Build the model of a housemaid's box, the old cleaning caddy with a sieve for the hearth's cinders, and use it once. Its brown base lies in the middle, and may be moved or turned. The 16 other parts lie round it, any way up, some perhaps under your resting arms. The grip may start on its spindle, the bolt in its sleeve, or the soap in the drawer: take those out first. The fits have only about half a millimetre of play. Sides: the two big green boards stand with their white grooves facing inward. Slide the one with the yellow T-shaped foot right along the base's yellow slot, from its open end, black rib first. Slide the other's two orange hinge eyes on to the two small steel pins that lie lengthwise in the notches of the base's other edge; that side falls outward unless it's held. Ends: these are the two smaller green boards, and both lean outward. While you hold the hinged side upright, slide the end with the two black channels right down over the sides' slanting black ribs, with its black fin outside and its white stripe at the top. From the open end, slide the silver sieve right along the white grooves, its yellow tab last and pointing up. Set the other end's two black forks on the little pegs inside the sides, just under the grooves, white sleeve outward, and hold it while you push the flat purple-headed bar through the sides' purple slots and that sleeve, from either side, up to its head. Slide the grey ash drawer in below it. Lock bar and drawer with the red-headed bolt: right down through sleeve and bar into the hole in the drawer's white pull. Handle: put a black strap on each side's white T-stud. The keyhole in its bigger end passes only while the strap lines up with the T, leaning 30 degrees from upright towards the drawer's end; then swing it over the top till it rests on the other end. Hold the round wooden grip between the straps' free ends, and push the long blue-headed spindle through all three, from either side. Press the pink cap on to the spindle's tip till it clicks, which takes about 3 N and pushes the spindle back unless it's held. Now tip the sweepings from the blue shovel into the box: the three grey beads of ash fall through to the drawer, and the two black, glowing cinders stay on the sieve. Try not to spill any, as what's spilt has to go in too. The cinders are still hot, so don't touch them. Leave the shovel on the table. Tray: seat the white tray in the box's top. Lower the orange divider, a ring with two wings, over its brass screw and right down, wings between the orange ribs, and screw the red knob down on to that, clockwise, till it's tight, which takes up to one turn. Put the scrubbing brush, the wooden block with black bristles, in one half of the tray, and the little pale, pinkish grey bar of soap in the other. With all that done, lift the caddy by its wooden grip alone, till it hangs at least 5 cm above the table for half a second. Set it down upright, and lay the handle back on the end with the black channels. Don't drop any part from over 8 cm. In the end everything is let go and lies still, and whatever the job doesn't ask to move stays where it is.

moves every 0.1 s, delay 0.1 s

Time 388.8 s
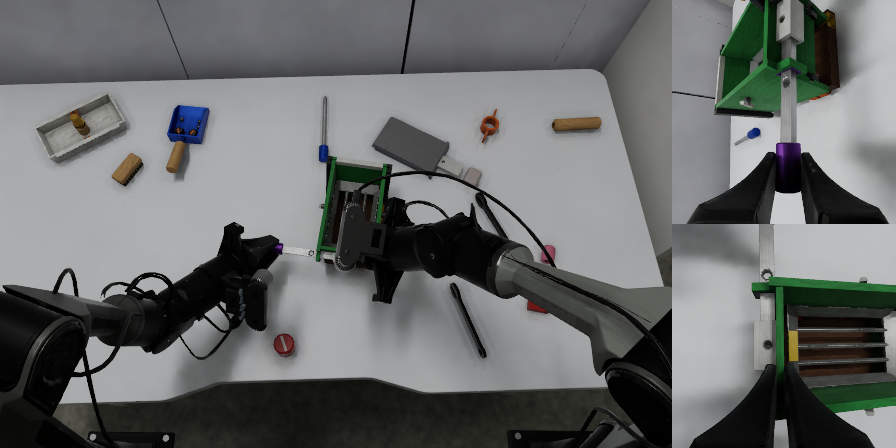C567 R508692320456586524515481597005 L476696326561549563491583444017

R501504499 L511501500500502499490
R501504499 L512501500
R501504499 L513501501500503499490
R501504499 L515500501501504499490
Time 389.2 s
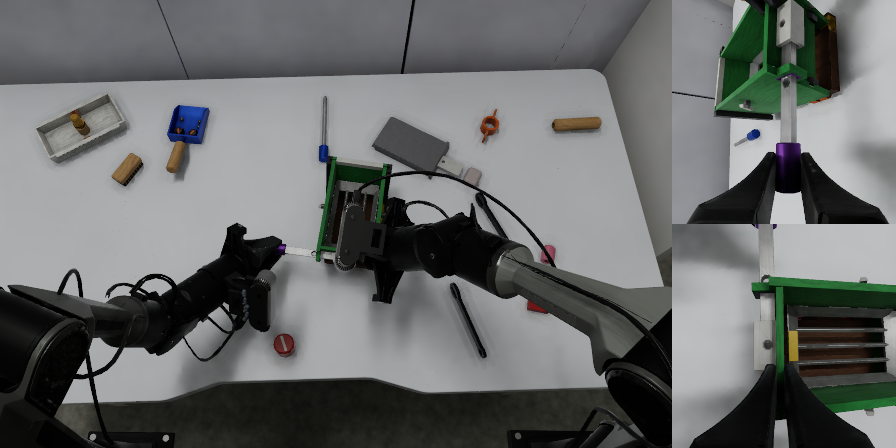C567 R508692320456586524515481597005 L477696325560549563492582444017

R501504499 L516499501501504500490
R501504499 L516498500501503501490
R501504499 L513498499500501502490
R501503499 L512500498500500501490
